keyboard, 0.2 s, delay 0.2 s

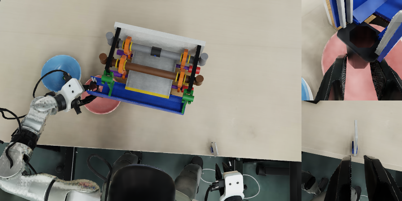R 209 878 27, -14 50 85, 99 0 16, 16. L -180 859 258, 74 50 45, 52 1 -85, 28. Camera 940, 0 97 26, 100 0 0

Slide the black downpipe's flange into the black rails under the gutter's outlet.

L> d5 s1 x14
